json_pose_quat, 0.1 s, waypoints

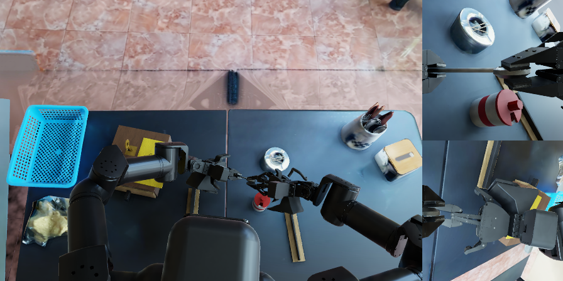R 382 -124 149, 26 81 -53, 91 -2 42, 9. L 425 -78 65, 5 -81 -58, -91 20 -37, 5. Camera 40 -1 1257, 40 2 -92, 8 -100 1
{"right": {"position": [0.382, -0.124, 0.149], "rotation": [0.175, -0.554, -0.677, -0.451], "gripper": 0.009}, "left": {"position": [0.425, -0.078, 0.065], "rotation": [0.226, 0.490, -0.742, 0.396], "gripper": 0.005}}

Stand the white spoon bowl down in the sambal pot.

{"right": {"rotation": [0.172, -0.554, -0.679, -0.451], "gripper": 0.035}, "left": {"position": [0.424, -0.079, 0.065], "rotation": [0.227, 0.490, -0.742, 0.397], "gripper": 0.000}}
